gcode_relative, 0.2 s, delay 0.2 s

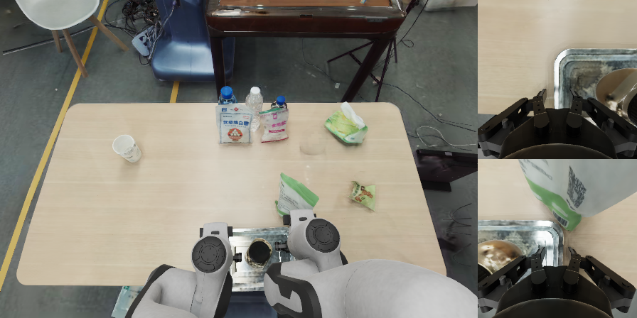R 302 -198 23, 0 0 -100, 7 -100 0, 50. L 261 34 25, 0 1 -100, 7 -100 -1, 50. Camera 235 -34 895, 40 2 -92, 3 -100 -1

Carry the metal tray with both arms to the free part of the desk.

T1 G91 G1 X-0.3 Y-1.6 Z1.8 A-0.1 B0.2 C0.1 S22.8
T2 G91 G1 X0.4 Y-1.6 Z1.0 A0.0 B0.0 C0.0 S23.4
